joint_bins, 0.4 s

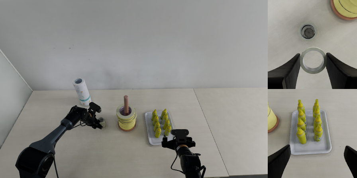R joints -3 37 -27 3 36 -4, 217 -303 204, 76 -5 -65, -4 -100 3, 99. L joints -21 97 -71 -5 53 16, 351 154 140, 26 -15 -95, -57 -82 -3, 45. Camera -92 -54 963, 66 -4 -75, -4 -100 2

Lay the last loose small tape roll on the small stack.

128 128 128 128 128 128 255 127 145 113 128 131 127 0
